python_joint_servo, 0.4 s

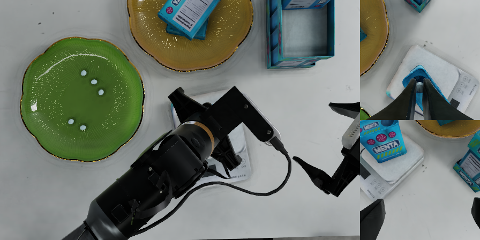R joints -20 73 -40 47 59 -98, 258 -241 158, 36 53 -77, 81 -59 -2, 99. L joints -50 110 -94 -2 54 2, 293 -75 155, 23 -30 -93, -79 -62 0, 6. Camera 288 -29 805, 0 2 -100, -4 -100 -2
right.servo_j([-0.355, 1.275, -0.700, 0.823, 1.035, -1.714])
right.gripper.move(0.099)
left.servo_j([-0.872, 1.916, -1.633, -0.030, 0.951, 0.032])
left.gripper.move(0.006)

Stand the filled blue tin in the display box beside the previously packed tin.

right.gripper.move(0.100)
left.gripper.move(0.020)
